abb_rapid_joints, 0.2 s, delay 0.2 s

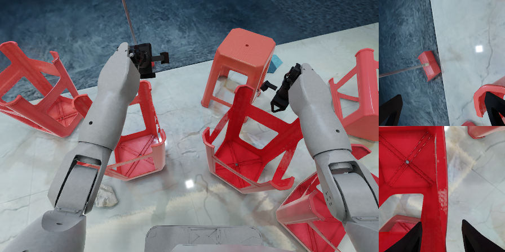R joints -30 -19 11 61 66 -36 88, 673 -341 448, 1 3 -100, 81 -59 -1, 44. L joints 33 20 -19 -72 -57 12 57, 812 238 587, 66 -11 -74, -75 -9 -65, 89. Torso joints -595. Base. Camera 161 60 1169, 50 0 -87, 0 -100 0
T_ROB_R: MoveAbsJ [-30.1,-19.0,10.7,61.0,66.2,-35.7,88.4], vmax, fine, tool0;
T_ROB_R: g_MoveTo 43.8;
T_ROB_L: MoveAbsJ [33.1,19.5,-19.0,-72.3,-57.2,12.1,56.5], vmax, fine, tool0;
T_ROB_L: g_MoveTo 89.1;
Set_torso [-595.1];
Set_base [0.0,0.0,0.0];

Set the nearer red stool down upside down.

T_ROB_R: MoveAbsJ [-21.2,-21.9,12.9,80.2,70.3,-43.7,83.9], vmax, fine, tool0;
T_ROB_R: g_MoveTo 49.0;
T_ROB_L: g_MoveTo 90.0;
